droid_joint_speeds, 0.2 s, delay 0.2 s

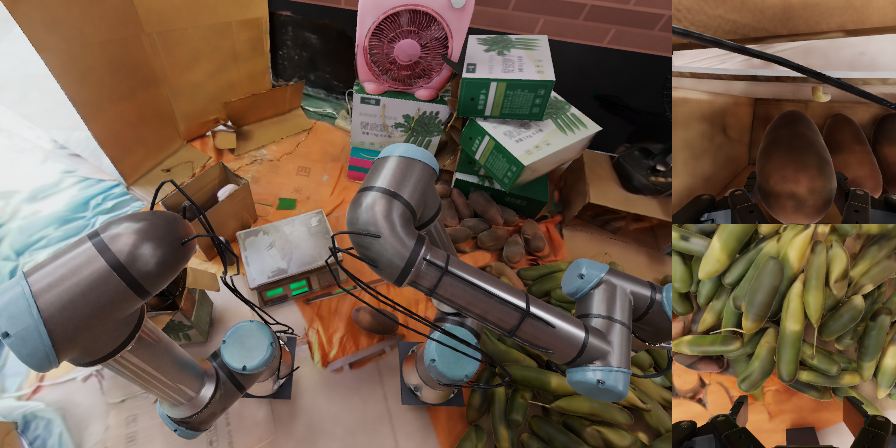R joints -24 -124 132 -98 -90 -199, 22 -509 386, 0 0 -100, -100 9 0, 84. L joints 137 -79 136 -142 -97 37, 176 565 171, 2 -14 -99, -17 97 -14, 66. Camera -195 43 1211, 54 0 -84, 4 -100 2

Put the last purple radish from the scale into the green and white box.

[0.00, 0.00, 0.00, 0.00, 0.00, 0.00, 0.03, 0.00, 0.06, 0.02, -0.07, 0.00, 0.00, 0.71]
